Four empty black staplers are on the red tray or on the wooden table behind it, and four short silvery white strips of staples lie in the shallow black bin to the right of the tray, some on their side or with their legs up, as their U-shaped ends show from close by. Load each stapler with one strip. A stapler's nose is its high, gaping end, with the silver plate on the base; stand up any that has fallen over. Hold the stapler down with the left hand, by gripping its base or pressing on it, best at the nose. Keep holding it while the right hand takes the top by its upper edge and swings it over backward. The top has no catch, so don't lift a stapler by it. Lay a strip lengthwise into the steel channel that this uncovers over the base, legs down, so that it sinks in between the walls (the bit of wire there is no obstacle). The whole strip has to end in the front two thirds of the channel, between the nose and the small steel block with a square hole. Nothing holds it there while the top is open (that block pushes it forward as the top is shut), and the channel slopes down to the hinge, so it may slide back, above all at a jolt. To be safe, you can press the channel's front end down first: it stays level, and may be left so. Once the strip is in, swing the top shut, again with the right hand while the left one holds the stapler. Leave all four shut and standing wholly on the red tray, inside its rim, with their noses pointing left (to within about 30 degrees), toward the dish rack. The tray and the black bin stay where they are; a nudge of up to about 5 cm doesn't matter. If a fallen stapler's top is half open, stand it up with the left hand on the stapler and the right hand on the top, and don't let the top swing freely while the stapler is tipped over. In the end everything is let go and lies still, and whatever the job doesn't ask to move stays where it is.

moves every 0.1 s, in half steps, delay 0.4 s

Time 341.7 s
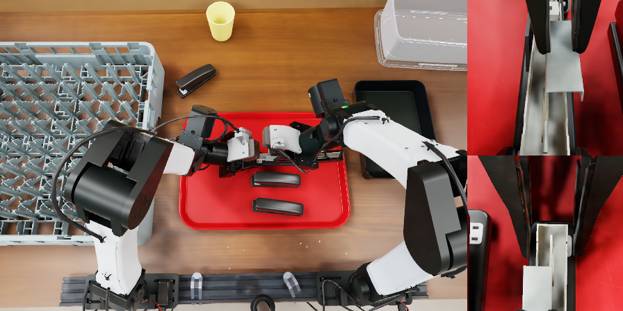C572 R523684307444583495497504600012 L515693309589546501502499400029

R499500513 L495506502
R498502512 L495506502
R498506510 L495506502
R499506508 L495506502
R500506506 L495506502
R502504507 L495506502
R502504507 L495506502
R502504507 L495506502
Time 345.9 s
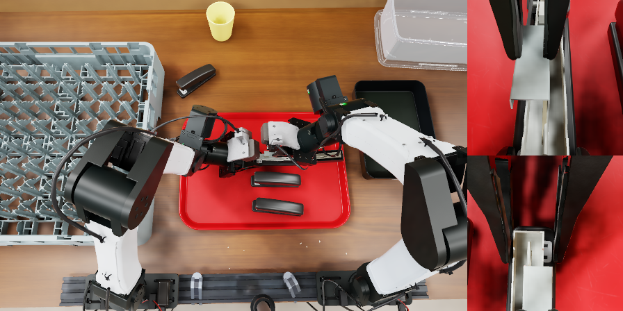C572 R523685310444583497497502600012 L515693309589546501502499400029

L495506502
L495506502
R500498500500500500512 L495506502
R500498500500500500512 L495506502
R500498500500500500507 L495506502
L495506502
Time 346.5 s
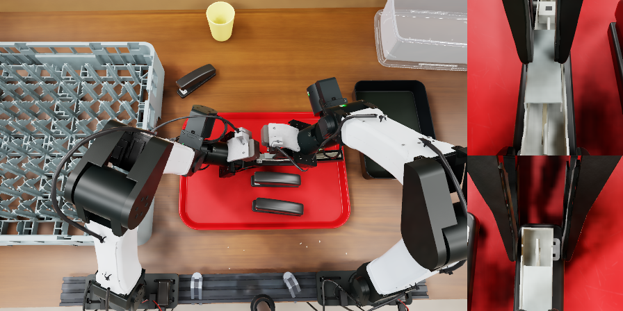C572 R523685309444583496497503600012 L515693309589546501502499400029

L495506502
L495506502
R504476501 L495506502
R506454500502502501500 L495506502
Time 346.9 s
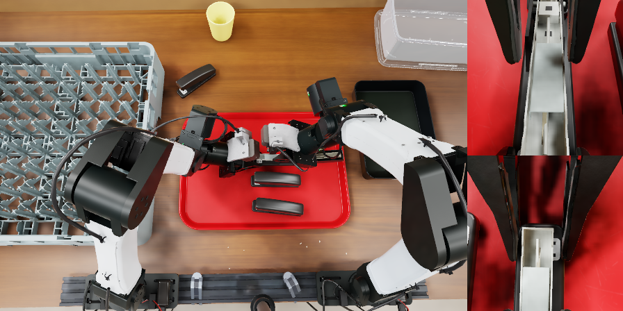C572 R523685309444583496497503600023 L515693309589546501502499400029

R533450508506502502536 L495506502
R559448525513504505536 L495506502
R561460530515502506517 L495506502
R563476526515498506500 L495506502
R565486520514496508500 L495506502
